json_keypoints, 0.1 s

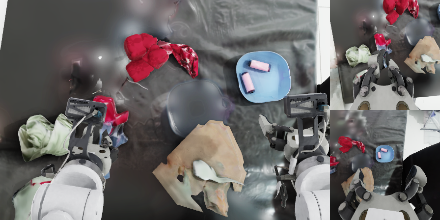R 458 -247 184, 81 12 -57, 15 -99 0, 121. L 397 126 143, 64 -6 -77, -9 -100 0, 0. Camera 224 -12 1129, 23 1 -97, 6 -100 0
{"right": {"points": [360.8, -261.8, 253.3, 447.5, -177.7, 184.3, 468.5, -316.7, 184.4]}, "left": {"points": [320.2, 133.0, 235.2, 396.1, 115.9, 143.2, 397.9, 135.9, 143.2]}}

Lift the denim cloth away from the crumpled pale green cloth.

{"left": {"points": [322.7, 133.0, 227.2, 394.8, 96.7, 133.6, 399.7, 156.5, 133.4]}}
